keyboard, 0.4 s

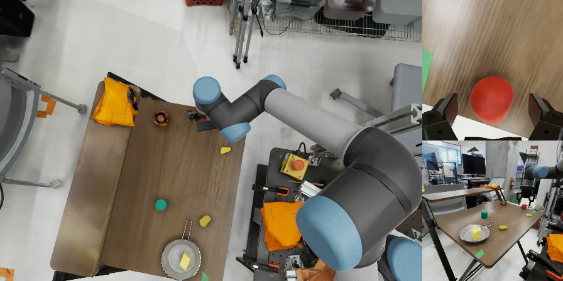R -14 986 265, 0 100 0, -98 0 -18, 66. Camera 1025, 0 98 18, 100 0 0

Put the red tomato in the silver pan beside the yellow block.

> f3
